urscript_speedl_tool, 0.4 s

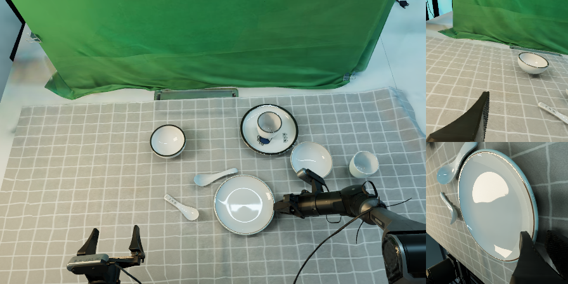R 173 933 244, -70 71 11, 70 71 -11, 21. L -258 820 154, -1 24 97, 99 -13 4, 99. Camera 971, -2 90 44, 100 2 0

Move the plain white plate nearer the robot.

speedl(in_tool([0.000, -0.010, 0.030, 0.00, 0.00, 0.00]), a=5) # right
rq_move(204) # right
speedl(in_tool([0.000, 0.000, 0.000, 0.00, 0.00, 0.00]), a=5) # left
rq_move(0) # left
